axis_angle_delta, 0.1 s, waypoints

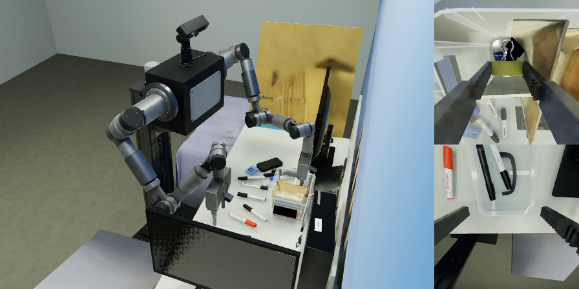R 381 -236 179, 1 0 -100, 21 -98 0, 91. L 549 207 82, 0 0 -100, 22 -97 0, 37. Base. Camera 981 -1209 1285, -44 70 -56, 85 53 0

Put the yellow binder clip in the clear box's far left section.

right position: 0.1 0.0 0.0; rotation: 0.90 -0.35 -0.27 0.7; gripper: 9.2
left position: -0.6 0.2 -2.9; rotation: 0.67 0.41 -0.62 1.1; gripper: 0.0
base: 0.0 0.0 0.0
